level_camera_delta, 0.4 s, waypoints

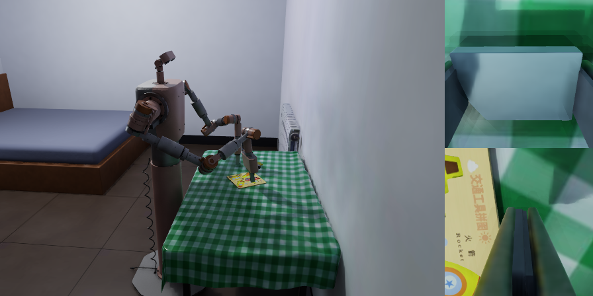R 170 814 1707, 16 99 4, 28 -1 -96, 0. L 103 841 2046, 1 100 -4, -10 -4 -99, 47. Camera 863, 0 34 94, 100 0 0

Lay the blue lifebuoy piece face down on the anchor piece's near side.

R501503499499501501500 L499504501502500500496
